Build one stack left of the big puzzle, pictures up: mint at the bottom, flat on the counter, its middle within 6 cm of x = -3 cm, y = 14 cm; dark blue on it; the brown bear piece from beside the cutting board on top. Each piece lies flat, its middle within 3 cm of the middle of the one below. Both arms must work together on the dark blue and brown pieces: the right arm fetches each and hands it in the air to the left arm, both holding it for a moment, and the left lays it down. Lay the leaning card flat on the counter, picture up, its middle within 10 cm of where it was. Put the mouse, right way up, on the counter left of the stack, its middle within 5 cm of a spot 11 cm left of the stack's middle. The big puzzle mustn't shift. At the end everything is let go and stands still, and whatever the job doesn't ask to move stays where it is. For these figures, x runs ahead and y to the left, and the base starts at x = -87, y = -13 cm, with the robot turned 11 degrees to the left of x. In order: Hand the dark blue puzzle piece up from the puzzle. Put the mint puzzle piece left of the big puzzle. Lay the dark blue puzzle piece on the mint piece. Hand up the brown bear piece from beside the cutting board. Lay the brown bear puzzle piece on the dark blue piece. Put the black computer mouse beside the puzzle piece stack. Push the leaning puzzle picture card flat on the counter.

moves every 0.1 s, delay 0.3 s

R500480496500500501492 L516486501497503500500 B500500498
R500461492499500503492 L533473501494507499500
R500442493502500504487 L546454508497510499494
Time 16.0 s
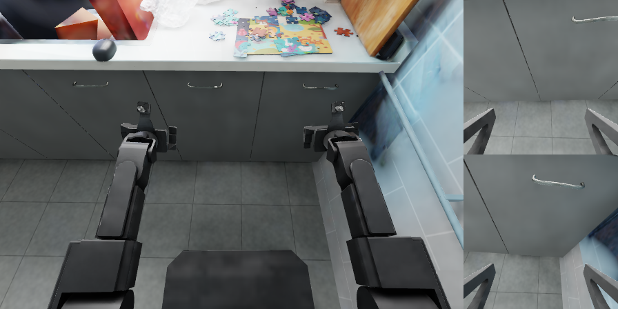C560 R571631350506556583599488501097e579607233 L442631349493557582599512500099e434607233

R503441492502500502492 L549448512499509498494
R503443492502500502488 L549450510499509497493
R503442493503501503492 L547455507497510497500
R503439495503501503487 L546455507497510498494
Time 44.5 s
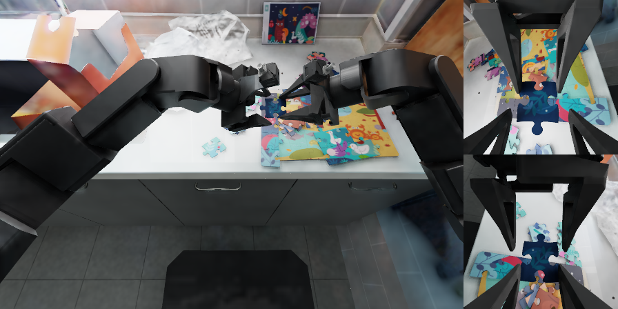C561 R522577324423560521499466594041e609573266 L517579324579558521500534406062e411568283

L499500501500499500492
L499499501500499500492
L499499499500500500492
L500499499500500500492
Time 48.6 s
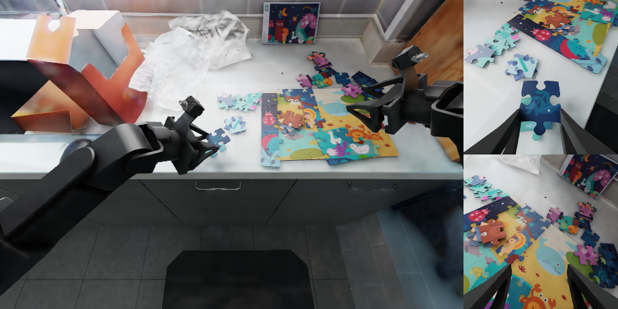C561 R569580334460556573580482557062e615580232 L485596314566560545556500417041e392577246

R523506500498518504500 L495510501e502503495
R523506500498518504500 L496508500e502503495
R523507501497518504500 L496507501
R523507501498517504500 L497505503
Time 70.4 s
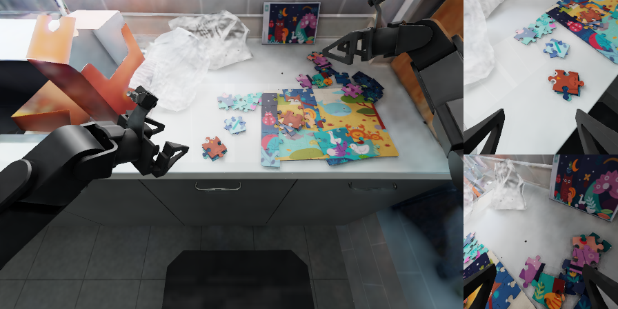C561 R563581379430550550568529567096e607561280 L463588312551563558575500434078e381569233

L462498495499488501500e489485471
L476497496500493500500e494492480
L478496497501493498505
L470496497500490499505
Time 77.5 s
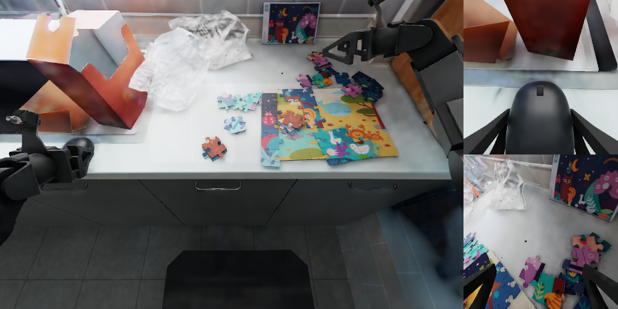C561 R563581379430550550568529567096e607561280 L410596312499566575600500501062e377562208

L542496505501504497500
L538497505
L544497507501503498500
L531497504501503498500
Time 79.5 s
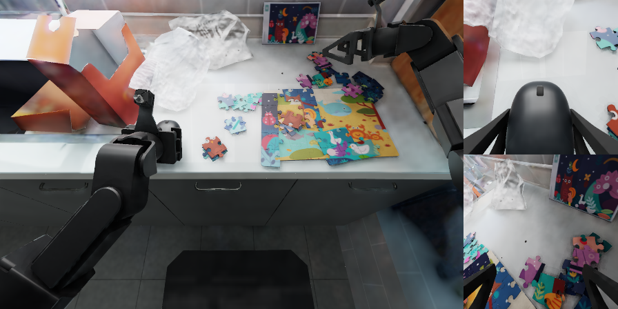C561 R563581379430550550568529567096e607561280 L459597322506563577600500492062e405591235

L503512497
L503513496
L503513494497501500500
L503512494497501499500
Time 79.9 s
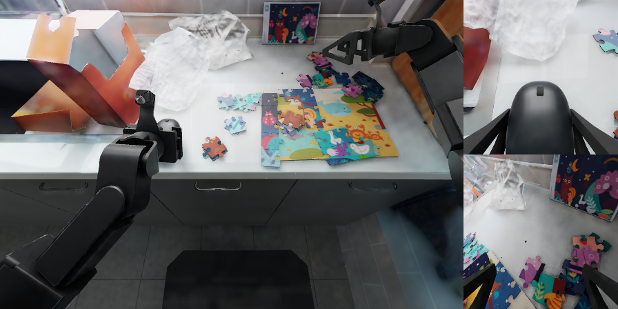C561 R563581379430550550568529567096e607561280 L458598323505562578600501492062e405591234

L503510494497500499500
L501508494497500500500
L502507495
L502507495
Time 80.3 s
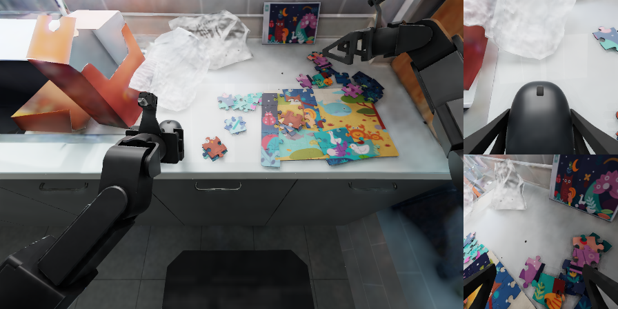C561 R563581379430550550568529567096e607561280 L459599323506563578600501492062e405591234

L502507495
L501506496
L501503498
hold
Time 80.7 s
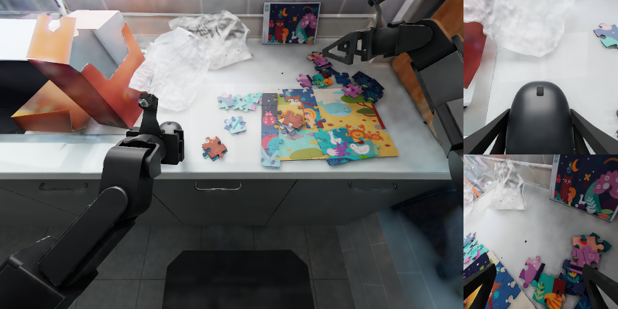C561 R563581379430550550568529567096e607561280 L459601322506564577600501491062e405591234

hold
hold
L500500500500500500529
L500500500500500500529
L500500500500500500518
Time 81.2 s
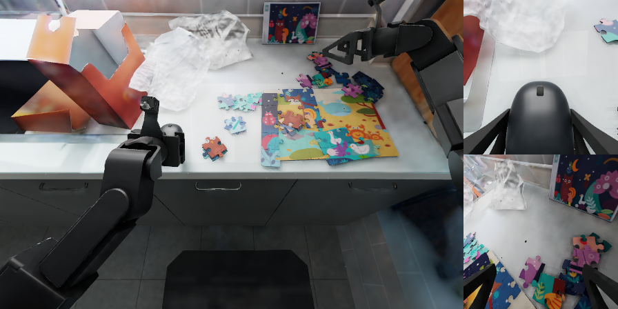C561 R563581379430550550568529567096e607561280 L459601322506564577600501491062e406591233

hold
hold
hold
hold
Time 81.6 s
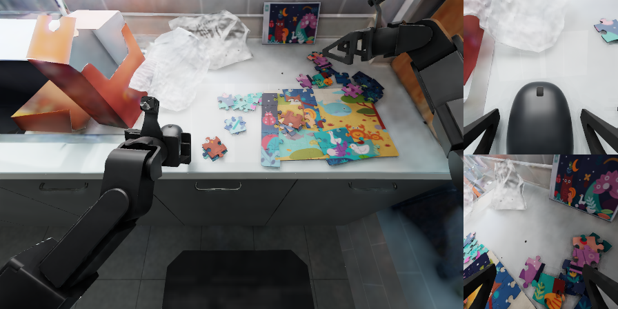C561 R563581379430550550568529567096e607561280 L459601322506564577600501491089e406591233

L500485499
L500470499
L504454502504500499500
L506446505507500499500
L513447499510501498500
L517447495514502498500
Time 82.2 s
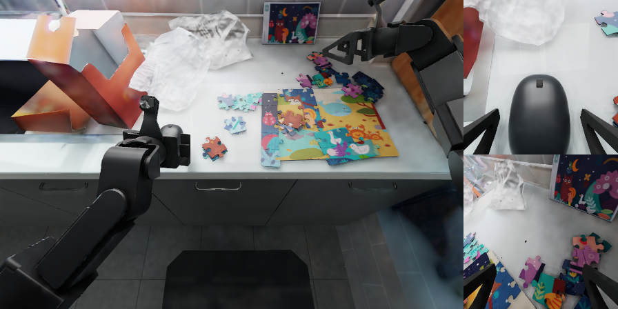C561 R563581379430550550568529567096e607561280 L459596320505568574600501492089e406591235

L521449491514503497500
L521448491514502497500
L515465495510502497500
L508481499505502497500e508503504
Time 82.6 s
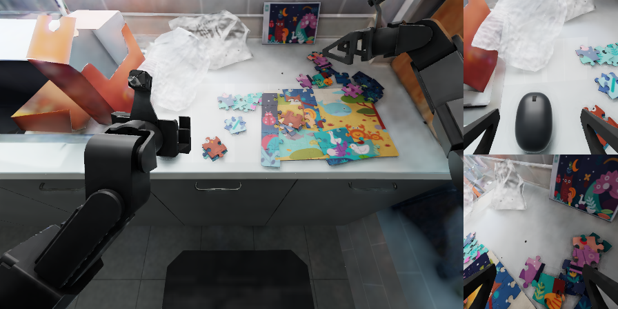C561 R563581379430550550568529567096e607561280 L464577318505556583600502493089e410593241

L500492500e503501501
L498493500
L497492501
L497492501
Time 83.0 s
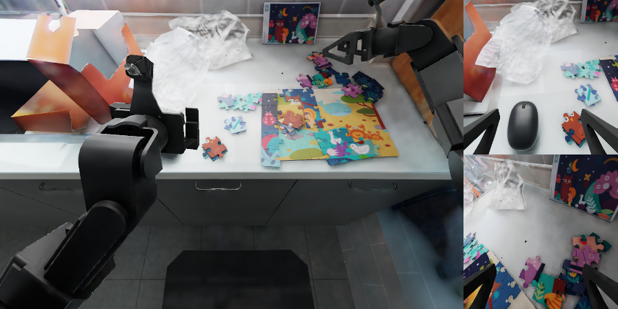C561 R563581379430550550568529567096e607561280 L468572317508552585600501491089e414594243

L498494501
L499497500
L499498500
hold
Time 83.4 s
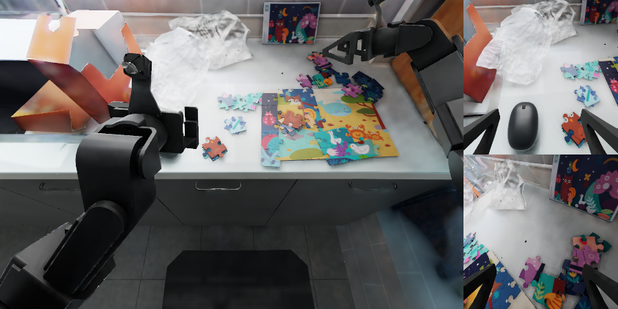C561 R563581379430550550568529567096e607561280 L468571317508551586600500491089e414594243

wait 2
B505501500
B510500500
B515499500
B519498500
B520498500
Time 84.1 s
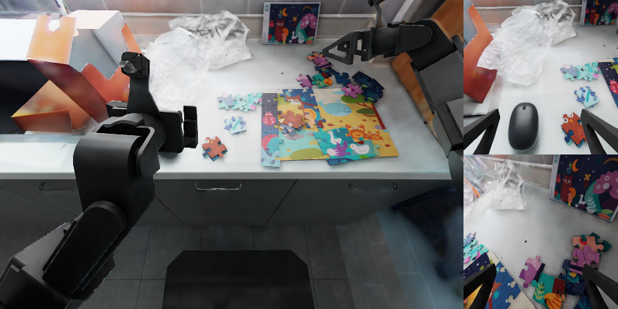C561 R563581380430550550568529567096e607561281 L468571318508551586600500491089e414594244

B521497500
B521496500
B520496500
B520496500
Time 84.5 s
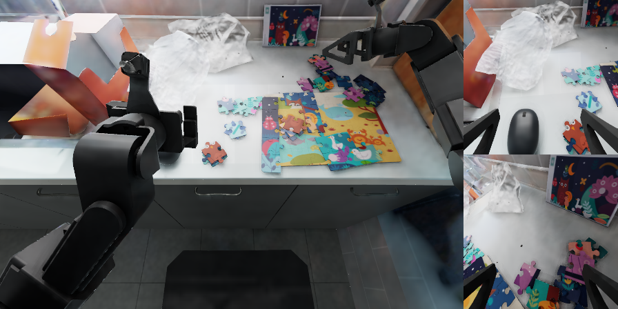C559 R567584381430550551569529566096e610565281 L471574319509551586599500490089e417597246

B520496500
B520496500
B520496500
B520496500
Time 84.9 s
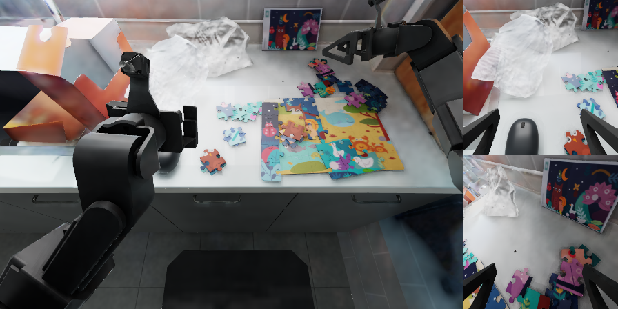C560 R570584382430550550568529567096e614564283 L474574320508551586600500491089e421597246

B520496500
B520496500
B521496500
B521496500
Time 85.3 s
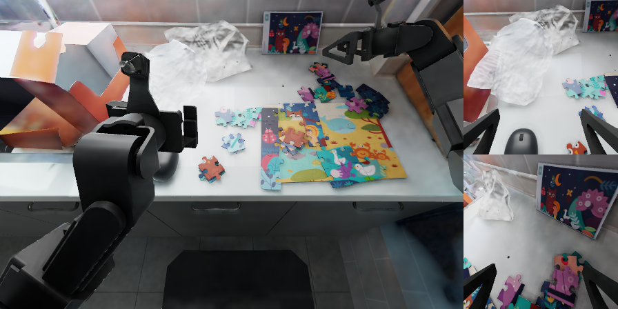C560 R565585383429550550568529567096e610566284 L470575320508551586600500491089e417598246

B521496500
B521496500
B520496500
B520495500
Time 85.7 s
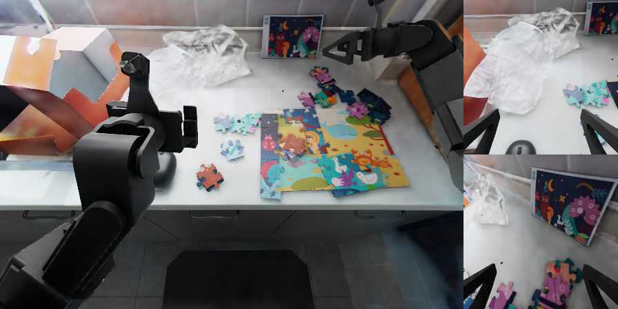C560 R568584380430550551569529566096e611565280 L472574318508551586600500490089e418597244

B515496500
B510497500
B506498500
hold
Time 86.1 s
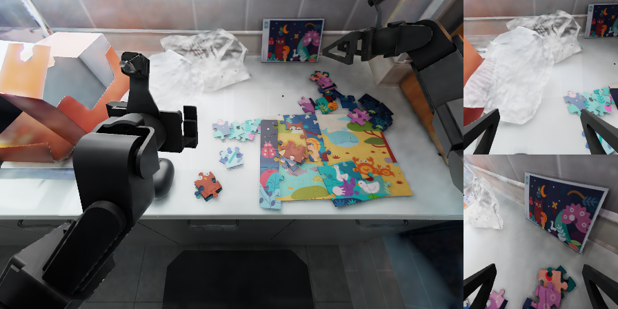C561 R567585380429550550568529567096e612565280 L472575317507551586600500491089e419598242

hold
hold
hold
R499511509
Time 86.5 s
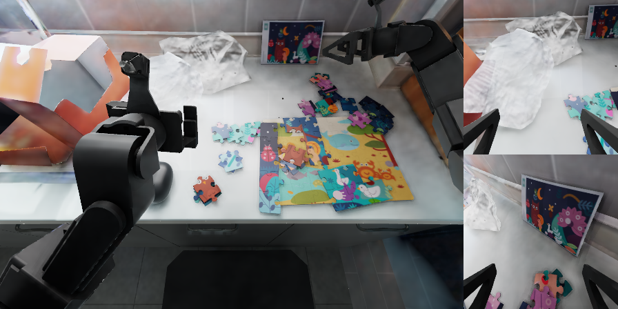C561 R566584380429550549568529567096e610564282 L471574316507551586600500492089e418597242

R498521516501500501500
R498521516
R495520512
R495516511
R493513510
R493510507
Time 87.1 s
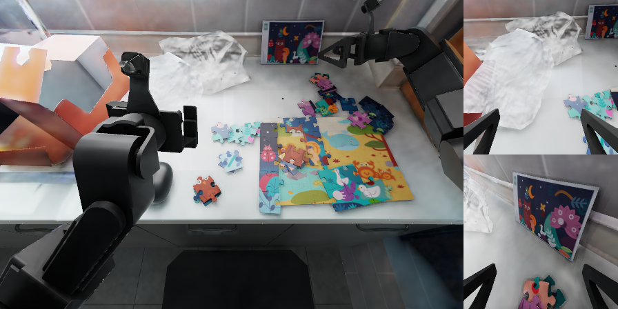C561 R565591385428548551568529568096e607563286 L471574316507551586600500492089e418597242

R494509505
R494507505
R493506504
R492505504
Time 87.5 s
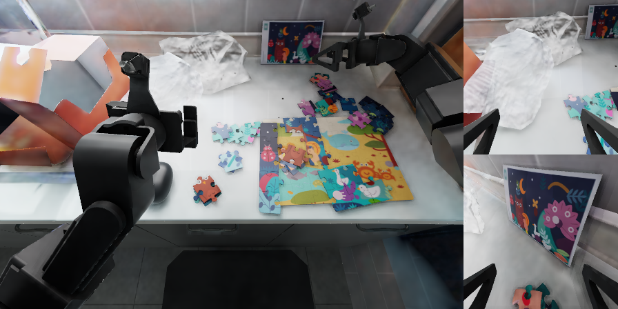C561 R564595387429548551568530567096e604560290 L471574316507551586600500492089e418597242

R493505504
R493505504
R494503503
R496501502
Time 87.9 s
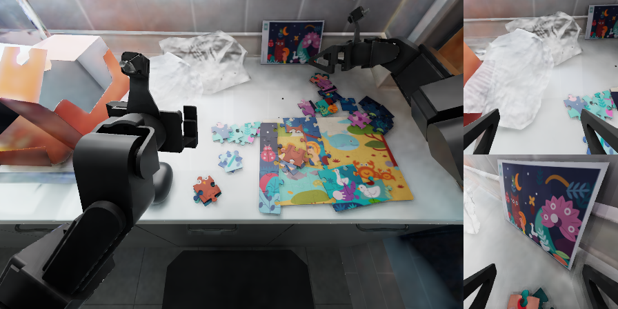C561 R562598389429548551568530567096e602559292 L471574316507551586600500492089e418597242

R497499501
R497498501
R496498501
R496498501
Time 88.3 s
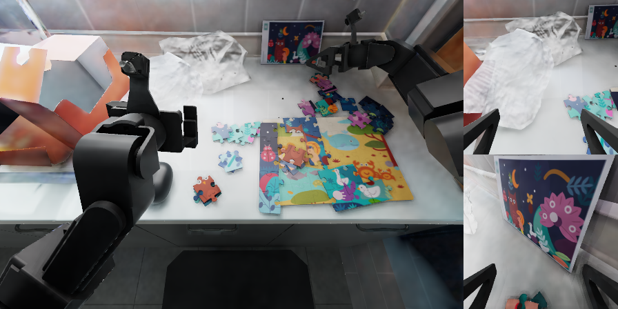C561 R562599389429549550568531567096e601558293 L471574316507551586600500492089e418597242

R496498501
R497498501
R498498501
R499499500
hold
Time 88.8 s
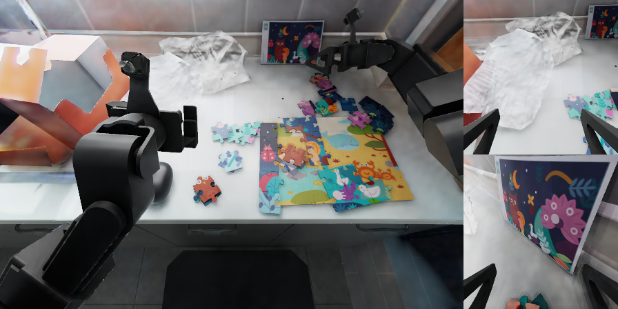C561 R561599389428549550568530567096e600558293 L471574316507551586600500492089e418597242

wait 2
R498501502
R495501503
R495501504
R496502504
R498504504
R499503503
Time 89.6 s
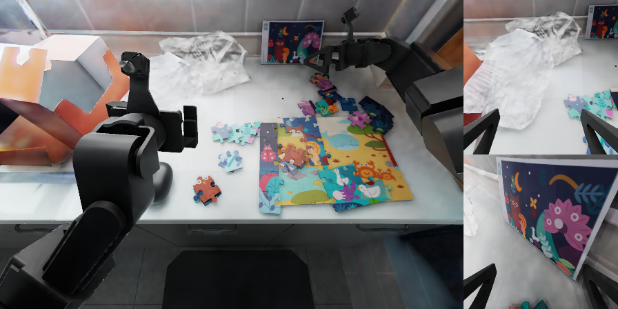C561 R558598391428548550567529568096e599557295 L471574316507551586600500492089e418597242

R497503503
R497503503
R497503503
R498503499
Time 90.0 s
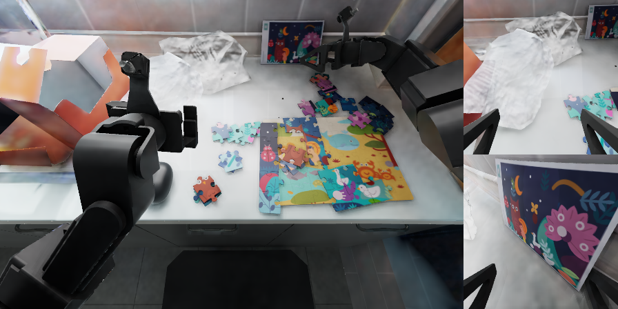C561 R557599392428548550567529568096e597556297 L471574316507551586600500492089e418597242

R499502495
R499499495
R499501492
R503501493
